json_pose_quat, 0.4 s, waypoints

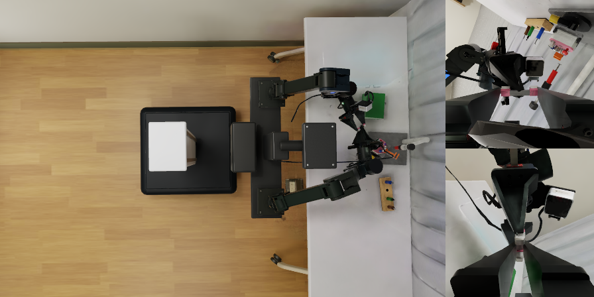R 370 88 190, -12 99 -7, 48 12 87, 8. L 367 98 186, 49 -87 -8, 75 47 -47, 55. Camera -266 -50 1983, 2 2 -100, 100 1 2
{"right": {"position": [0.370, 0.088, 0.190], "rotation": [0.212, -0.142, -0.717, -0.649], "gripper": 0.008}, "left": {"position": [0.367, 0.098, 0.186], "rotation": [0.488, 0.205, 0.704, -0.473], "gripper": 0.055}}

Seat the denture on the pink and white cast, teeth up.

{"right": {"position": [0.372, 0.087, 0.189], "rotation": [0.213, -0.143, -0.717, -0.648], "gripper": 0.023}, "left": {"position": [0.366, 0.097, 0.186], "rotation": [0.485, 0.202, 0.704, -0.477], "gripper": 0.044}}
